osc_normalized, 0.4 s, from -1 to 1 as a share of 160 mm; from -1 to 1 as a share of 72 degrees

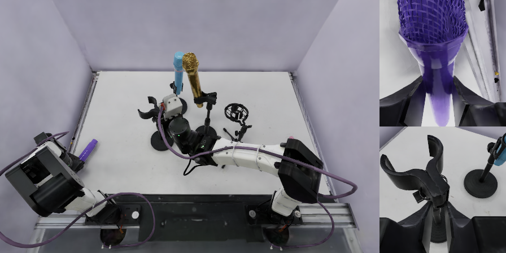R 305 109 231, 84 51 -19, 51 -86 -5, 18. L 195 499 26, -1 23 -97, 38 90 21, 34. Camera -112 11 858, 52 0 -86, 0 -100 0

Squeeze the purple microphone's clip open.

[-0.050, -0.017, -0.120, -0.004, 0.012, 0.028, 1.00, -0.001, 0.000, 0.000, -0.002, -0.002, 0.000, 1.00]
